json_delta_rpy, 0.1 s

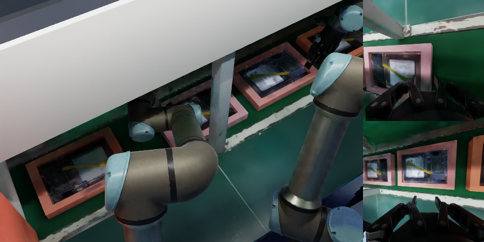R 539 -599 161, 0 31 -95, 2 -95 -31, 57. L 650 -8 51, 1 -30 -95, -1 95 -30, 58. Camera -82 351 1275, 48 -29 -83, -51 -86 0

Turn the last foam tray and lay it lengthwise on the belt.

{"left": {"position": {"x": -0.5, "y": 0.3, "z": 4.7}, "grip": 0.67}}
